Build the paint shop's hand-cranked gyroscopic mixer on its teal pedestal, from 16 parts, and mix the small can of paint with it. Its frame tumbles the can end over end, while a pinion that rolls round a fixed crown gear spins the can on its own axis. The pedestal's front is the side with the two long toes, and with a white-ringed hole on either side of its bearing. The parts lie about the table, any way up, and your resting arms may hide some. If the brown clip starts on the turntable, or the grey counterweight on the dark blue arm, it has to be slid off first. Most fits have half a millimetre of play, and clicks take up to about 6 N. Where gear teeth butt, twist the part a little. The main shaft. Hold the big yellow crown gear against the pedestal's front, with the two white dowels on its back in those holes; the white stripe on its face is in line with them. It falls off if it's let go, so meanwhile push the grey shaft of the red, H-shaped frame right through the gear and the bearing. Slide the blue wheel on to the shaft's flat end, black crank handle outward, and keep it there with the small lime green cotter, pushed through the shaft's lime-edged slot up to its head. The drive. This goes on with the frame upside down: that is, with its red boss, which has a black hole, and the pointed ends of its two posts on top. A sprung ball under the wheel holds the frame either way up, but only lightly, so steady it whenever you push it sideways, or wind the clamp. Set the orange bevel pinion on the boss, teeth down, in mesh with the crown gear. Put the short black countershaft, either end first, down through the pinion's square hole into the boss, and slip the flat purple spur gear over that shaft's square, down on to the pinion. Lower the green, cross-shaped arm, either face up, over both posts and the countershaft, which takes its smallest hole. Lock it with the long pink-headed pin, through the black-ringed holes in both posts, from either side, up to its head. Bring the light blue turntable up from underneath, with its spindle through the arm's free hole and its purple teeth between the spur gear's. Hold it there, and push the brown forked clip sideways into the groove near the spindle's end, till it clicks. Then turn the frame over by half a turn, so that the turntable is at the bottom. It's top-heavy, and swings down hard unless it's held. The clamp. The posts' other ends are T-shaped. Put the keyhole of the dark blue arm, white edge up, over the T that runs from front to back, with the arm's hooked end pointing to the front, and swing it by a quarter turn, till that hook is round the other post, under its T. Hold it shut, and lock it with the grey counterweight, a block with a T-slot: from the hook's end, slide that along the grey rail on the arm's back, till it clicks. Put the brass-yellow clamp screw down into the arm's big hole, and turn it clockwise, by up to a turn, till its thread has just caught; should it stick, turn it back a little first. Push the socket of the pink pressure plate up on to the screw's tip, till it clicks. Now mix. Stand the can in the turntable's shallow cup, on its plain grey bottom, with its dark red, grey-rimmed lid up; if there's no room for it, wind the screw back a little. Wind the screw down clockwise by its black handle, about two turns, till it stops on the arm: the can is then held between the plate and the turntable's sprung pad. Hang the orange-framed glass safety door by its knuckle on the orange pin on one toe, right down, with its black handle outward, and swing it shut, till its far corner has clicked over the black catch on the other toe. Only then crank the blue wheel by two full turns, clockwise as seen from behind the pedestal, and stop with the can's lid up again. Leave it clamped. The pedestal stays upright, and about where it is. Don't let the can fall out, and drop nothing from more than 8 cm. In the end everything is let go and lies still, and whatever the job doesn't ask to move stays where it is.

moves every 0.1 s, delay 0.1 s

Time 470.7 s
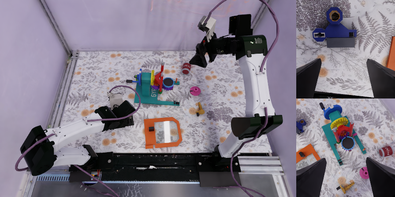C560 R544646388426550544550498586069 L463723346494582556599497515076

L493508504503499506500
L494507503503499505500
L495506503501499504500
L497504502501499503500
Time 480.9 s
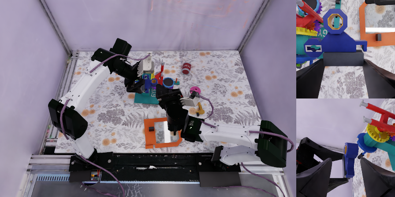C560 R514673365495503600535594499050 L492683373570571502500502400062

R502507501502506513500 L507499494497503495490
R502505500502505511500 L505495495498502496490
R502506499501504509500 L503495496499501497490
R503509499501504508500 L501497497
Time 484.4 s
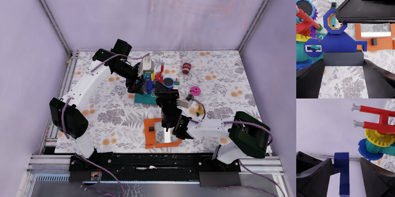C560 R512679374502500600519598499050 L493682372573568498498499400062

R491495512
R492494510
R493494507
R493494507
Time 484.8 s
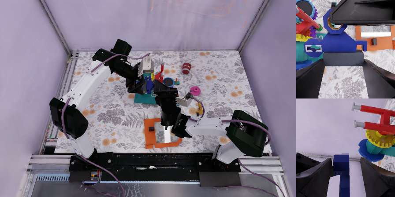C560 R512680375502500600519598499050 L493682372573568498498499400062

R494494507
R494494507
R495495506
R497497503
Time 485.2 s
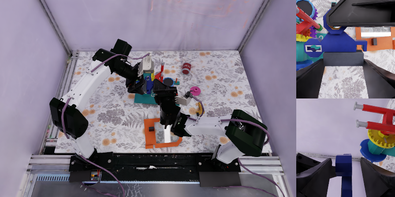C560 R510678377502500600518598500050 L493682372573568498498499400062

R498499501
hold
hold
R500500500500501500460
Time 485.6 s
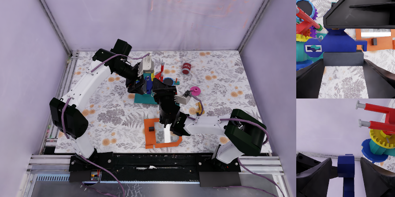C560 R510678377501499600519598500050 L493682372573568498498499400062

R500500500500501500460
R501500500500501500461
R501499500500500501477
R501499499500500501477
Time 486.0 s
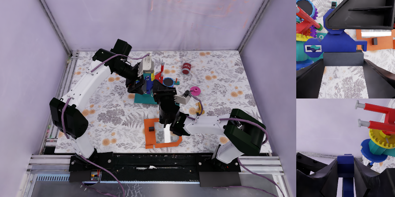C560 R510678377501500600520598500024 L493683372573568499498500400062

R501499499500500501477
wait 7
L501500500500500500514
L501500500500500500514
L500500500500500500513
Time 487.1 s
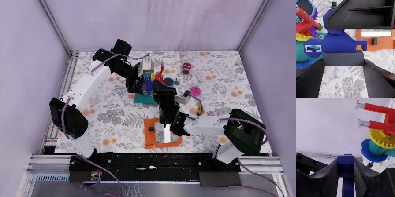C560 R510679377501500600520598500024 L493682372573568499498500400073

hold
R501498500
R501498500
hold
L494489500
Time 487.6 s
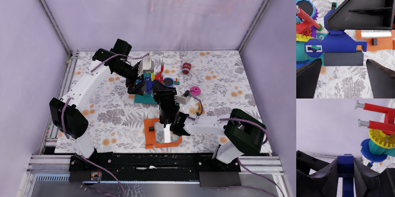C560 R510678377501500600519598500024 L493682372573568499498500400074

L488477500
L484468499
L480471499
L484491497495501503500
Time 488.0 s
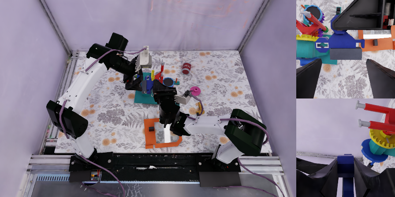C560 R510678377501500600519598500024 L491669373576565504499506400074

L490508496493501504500
L494518496492501504500
L496517499493501504500
L497516501495501503500
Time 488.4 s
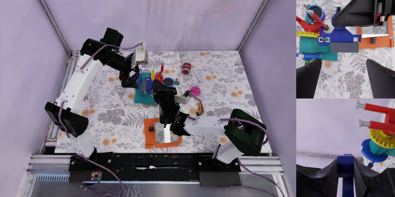C560 R510678377501500600519598500024 L489667372575566502499504400074

L497515502495501503500
L498512502497501502500
L498508501
L499503500
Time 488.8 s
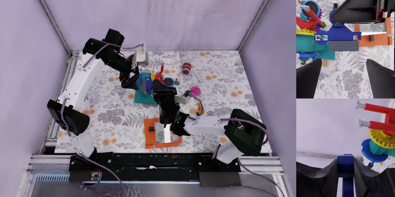C560 R510678377501500600519598500024 L488671372574568499498500400074

hold
hold
hold
hold
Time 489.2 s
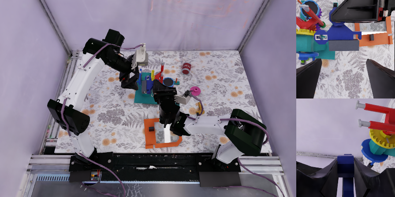C560 R510678377501500600519598500024 L488671372573568499498500400074

hold
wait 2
L498501494499496502500
L496502487499493504500
L490502477499485507500
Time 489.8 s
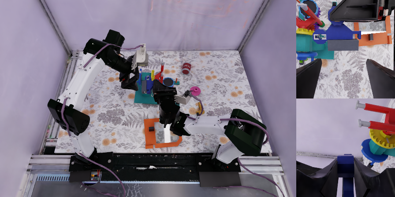C560 R510678377501500600519598500024 L488673371573569497498498400074

L484495472503479509500
L481489469507474508500
L480489472508470507500
L479496480508467505500
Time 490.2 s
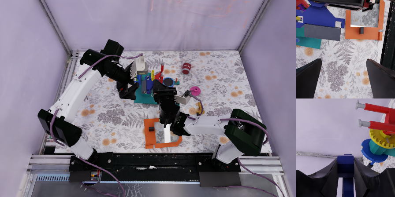C560 R510678377501500600519598500024 L483675360566575505514494401074

L479502486507466503500
L484506494507465501500
L488505500508464499500
L497501507509464496500
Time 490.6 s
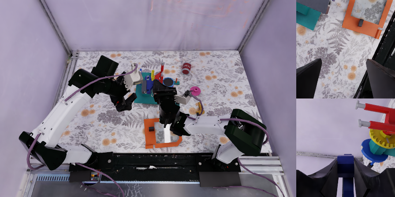C560 R510678377501500600519598500024 L476679350557578525543497410074

L503499513510464494500
L506496517510464491500
L508495518511464488500
L508491518512464485470
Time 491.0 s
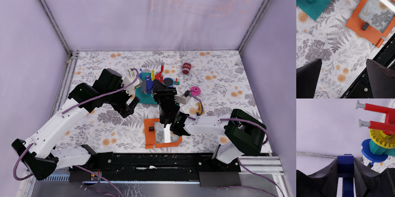C560 R510678377501500600519598500024 L477684348549577541565499424074

L508488517513465483470
L509483516513466480478
L508482517513466478500
L508481516513467476500
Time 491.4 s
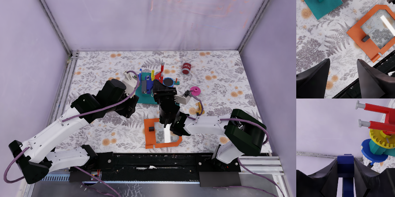C560 R510678377501500600519598500024 L479687348545569557582494442045

L507480515513468474500
L507478514513469473500
L506475513512470471500
L505474513512471470500
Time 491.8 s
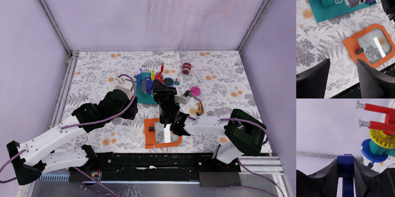C560 R510678377501500600519598500024 L482687348541559570590482461045

L504474512511472469500
L502474511511473469500
L501473510510473468500
L499473509510474467500
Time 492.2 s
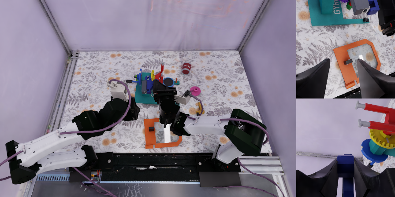C560 R510678377501500600519598500024 L483687347539547579591464477045

L498473507510475466500
L495473506509476465500
L494472506509476465500
L496473509508477464500
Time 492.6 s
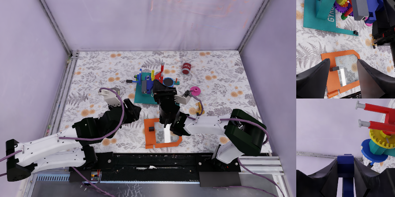C560 R510678377501500600519598500024 L484685347535535587582444489045

L499475511508478465500
L504479515507478465500
L509479518506479464500
L511481519506480464500
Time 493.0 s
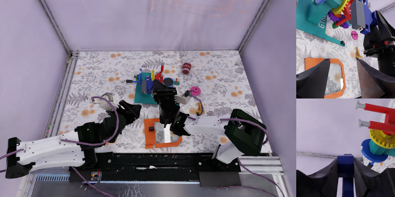C560 R510678377501500600519598500024 L486684349530524593565424499045

L510482519506481463500
L507484517506481463500
L504482515507482462500
L499478513507482460500
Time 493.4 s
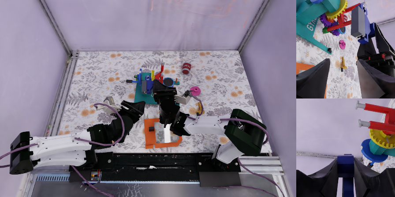C560 R510678377501500600519598500024 L491686353522517596545411505045

L497481511507483461500
L493483509507483461500
L491484508506484462500
L490483505506487469500
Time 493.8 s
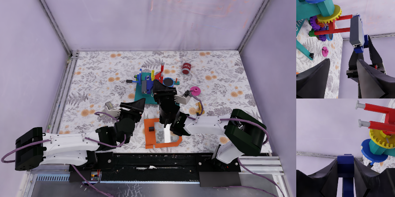C560 R510678377501500600519598500024 L491687357515509599519402506045

L488482503505488471500
L486484502505488472500
L486489502504488474500
L486492501504489478500
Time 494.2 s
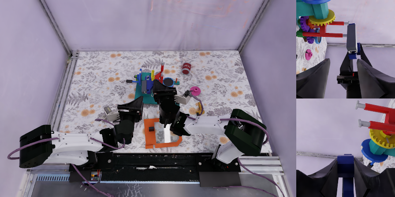C560 R510678377501500600519598500024 L490686358509504600497400504045

L487491500504490480500
L489489499503492484500
L491489499503494488500
L492490499502495491500
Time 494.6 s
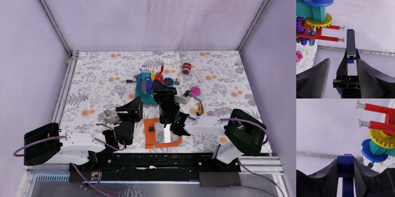C560 R510678377501500600519598500024 L488686358505501600486401502045

L493492498502495494500
L493494498501495495500
L494495499501495496500
L495497500500496498500
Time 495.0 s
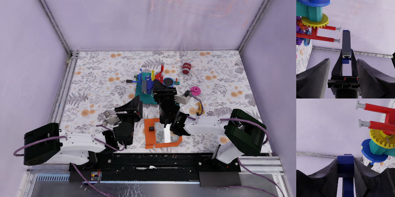C560 R510678377501500600519598500024 L487684358504500600482402501045

L497498500
hold
hold
L502499500
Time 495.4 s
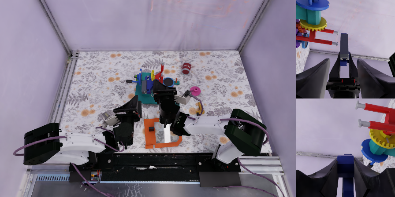C560 R510678377501500600519598500024 L486684358500500600480402500045

L502498500
L502497500
L502496500
L502496500
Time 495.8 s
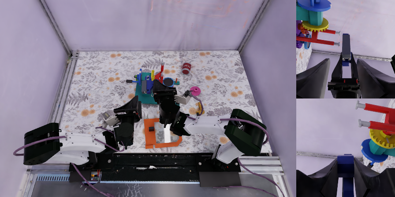C560 R510678377501500600519598500024 L486684358500500600482402500045

L501497500
L501498500
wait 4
L503498508
L506497515501500499500
L509497523
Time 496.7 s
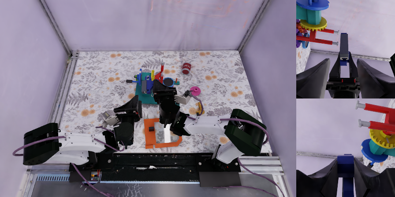C560 R510678377501500600519598500024 L487682359501500600479402500045

L510500526501500500500
L510500523
L507499515
L506498513
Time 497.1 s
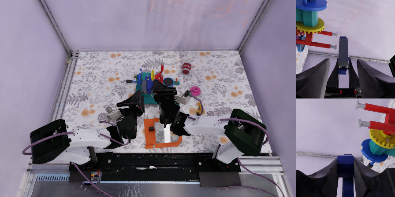C560 R510678377501500600519598500024 L489683365500500600479402500045

L504500512
L504501514
L504502513
L504502511
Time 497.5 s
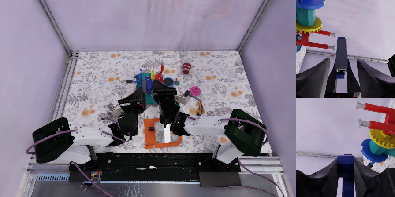C560 R510678377501500600519598500024 L491682368501499600478402499045

L503502511
L503502512
L501502511
L501502508
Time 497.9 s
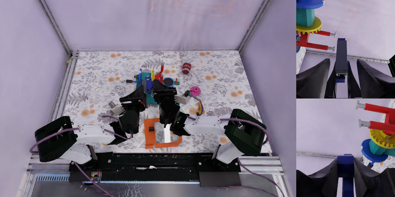C560 R510678377501500600519598500024 L492681371501499600478402500045

L500502505
L499503504
L499503504
L499503504
L499503504
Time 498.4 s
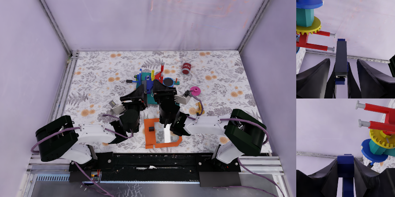C560 R510678377501500600519598500024 L492682371501499600478402499045

L499502503
hold
hold
hold
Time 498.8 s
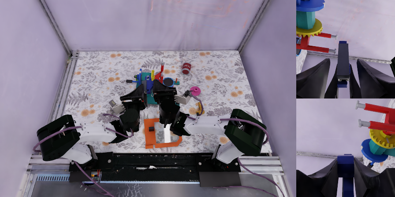C560 R510678377501500600519598500024 L492682372501499600479402499045

hold
hold
L500501500500500500460
L500501500500500500460
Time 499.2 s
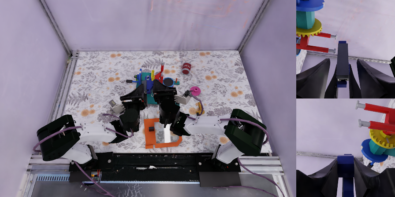C560 R510678377501500600519598500024 L492682372501499600479402499032

L500501500500500500468
L500500500500500500483
L500501500500500500483
L500501500500500500483
hold
